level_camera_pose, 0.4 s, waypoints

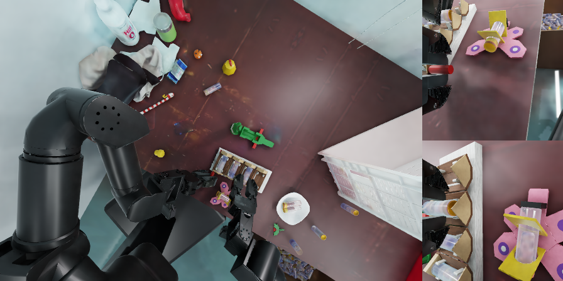R 135 724 -194, 24 83 50, -91 0 43, 22. L -5 745 -190, 63 78 -5, -72 60 35, 13. Camera 778, 0 100 -5, 100 0 0
R534681201524583550409500543022 L499686203563578495428560535013

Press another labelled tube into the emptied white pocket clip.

R533684201523583550410500543011 L498686202562578495428560535000
